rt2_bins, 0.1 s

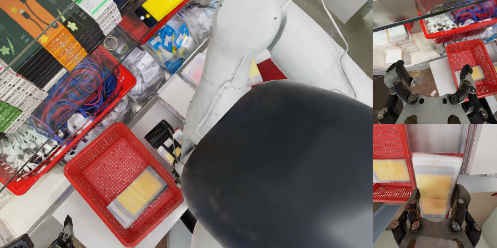R 236 -23 105, 24 -1 -97, -6 -100 0, 79. L 359 334 224, 79 -25 -56, -29 -96 1, 120. Camera 169 49 1100, 13 -14 -98, -74 -67 0

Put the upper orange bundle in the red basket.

0 128 128 128 128 128 128 173 128 128 128 128 128 128 0
